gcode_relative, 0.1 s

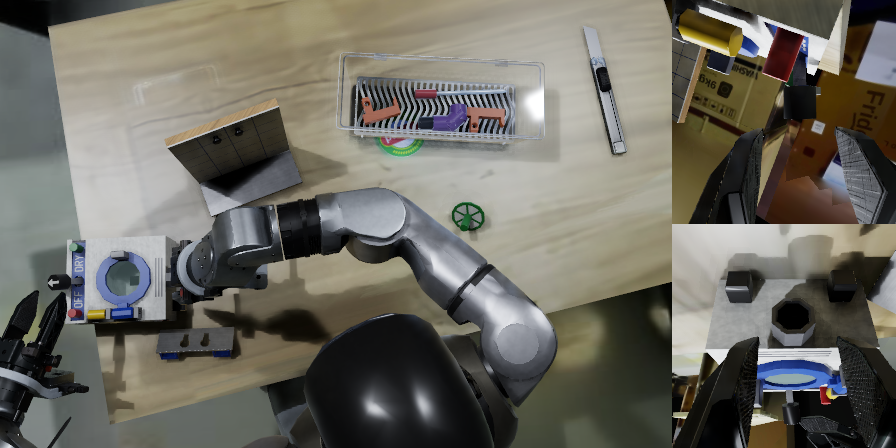R 264 166 71, 20 46 -86, -91 41 1, 42. L 305 322 100, 73 -60 -33, 49 79 -35, 39. Camera 100 19 931, 15 -8 -99, -46 -89 0

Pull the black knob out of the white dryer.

T1 G91 G1 X0.8 Y0.7 Z-1.6 A0.0 B0.0 C0.0 S42.0
T2 G91 G1 X1.3 Y-0.7 Z-0.5 A0.0 B-0.3 C0.0 S38.2
